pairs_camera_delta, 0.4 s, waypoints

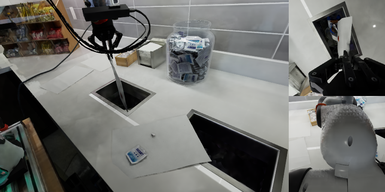R -141 -165 578, 7 79 60, -92 28 -27, 8. Camera 404, -11 -79 -61

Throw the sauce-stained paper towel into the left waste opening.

position x=+11 y=+47 z=+39 rotation rx=+0.3 ry=+0.8 rz=-2.1 grip=-8
